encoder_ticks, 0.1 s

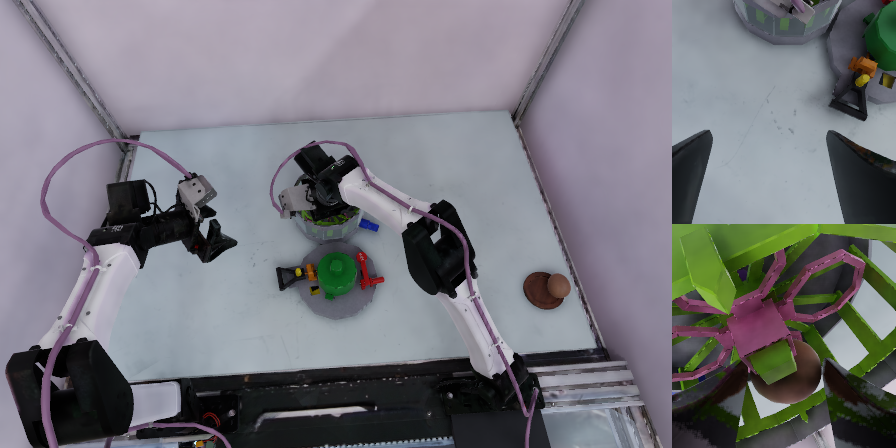R joints 37 137 118 -48 10 -70, 478 -30 58, 41 9 -91, 88 23 42, 51. L joints 5 81 58 -29 49 44, 344 225 177, 48 -72 -50, -83 -55 -1, 83. Camera -91 5 923, 49 -2 -87, -7 -100 -1
2472,3612,3395,1501,2156,1254,51,2103,2967,2705,1723,2606,2549,83

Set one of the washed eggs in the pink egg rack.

2469,3606,3397,1498,2153,1256,45,2103,2967,2705,1723,2606,2549,83
